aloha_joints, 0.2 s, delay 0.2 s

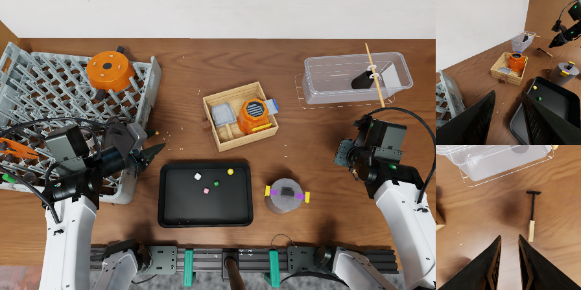R joints -10 70 40 -28 4 5, 292 -323 107, 51 -18 -84, -30 -95 2, 26. L joints 17 61 40 -28 61 45, 279 187 208, 57 -73 -38, -79 -62 1, 39. Camera 64 35 789, 33 1 -94, 1 -100 0
[0.303, 1.073, 0.692, -0.485, 1.069, 0.788, 0.43, -0.175, 1.215, 0.705, -0.497, 0.070, 0.079, 0.29]

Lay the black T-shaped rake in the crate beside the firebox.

[0.303, 1.073, 0.692, -0.485, 1.069, 0.788, 0.44, -0.378, 1.196, 0.626, -0.389, -0.020, -0.022, 0.29]
